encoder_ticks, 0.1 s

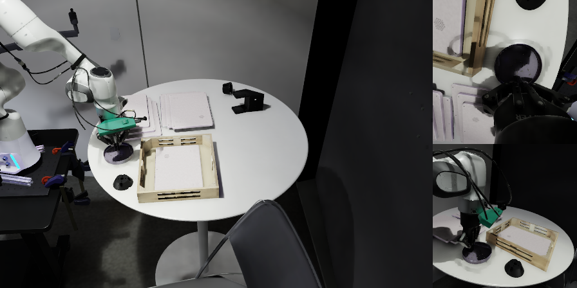R joints -23 -2 16 -149 3 146 -122, 430 -55 15, -1 0 -100, -92 -39 1, 7. Camera 828 -1202 1006, 0 76 -65, 100 0 0
1785,2020,2231,350,2083,3713,659,7

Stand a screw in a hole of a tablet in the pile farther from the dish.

1785,2021,2232,347,2083,3716,655,1
